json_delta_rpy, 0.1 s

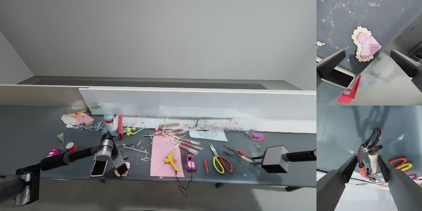R 446 -605 67, 31 28 -91, -69 73 -1, 36. L 413 221 65, 1 0 -100, -80 -60 -1, 82. Base. Camera 139 1 770, 77 0 -63, 0 -100 0

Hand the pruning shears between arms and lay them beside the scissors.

{"right": {"position": {"x": 0.0, "y": -4.9, "z": -11.7}, "grip": 0.00}, "left": {"position": {"x": -0.4, "y": -1.5, "z": -2.8}, "rotation": {"roll": -0.3, "pitch": -0.1, "yaw": -0.1}}}
